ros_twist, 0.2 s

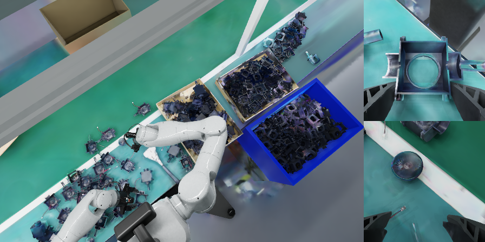R 414 -119 51, 35 29 -89, 64 -77 0, 64. L 152 64 21, -36 -36 -86, -71 70 0, 55. Camera 61 -172 1260, 22 -18 -96, -62 -78 0

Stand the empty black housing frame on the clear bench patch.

right_twist: {linear: {x: 0.073, y: 0.109, z: 0.004}, angular: {x: 0.01, y: 0.00, z: 0.00}}
right_gripper: {position: 0.063}
left_twist: {linear: {x: 0.000, y: 0.000, z: 0.000}, angular: {x: 0.00, y: 0.00, z: 0.00}}
left_gripper: {position: 0.014}
